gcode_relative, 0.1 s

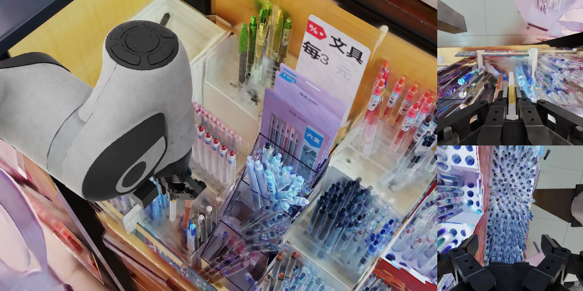R 324 -236 294, -3 2 -100, -100 3 4, 85. L 371 218 157, -1 0 -100, 17 98 0, 8. Camera 115 -21 914, 41 25 -88, 50 -86 -1

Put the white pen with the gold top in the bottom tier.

T2 G91 G1 X0.0 Y0.0 Z0.0 A0.0 B0.0 C0.0 S2.4
